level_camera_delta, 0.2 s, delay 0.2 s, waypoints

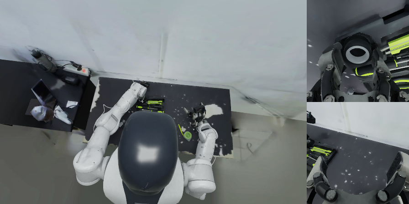R 288 1043 346, -30 20 93, 95 4 30, 120. L -91 1210 456, 3 99 10, 88 3 -48, 52. Camera 1252, 1 94 33, 100 -1 0

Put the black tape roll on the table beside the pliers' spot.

R410510480513464511454 L500450500492498481486
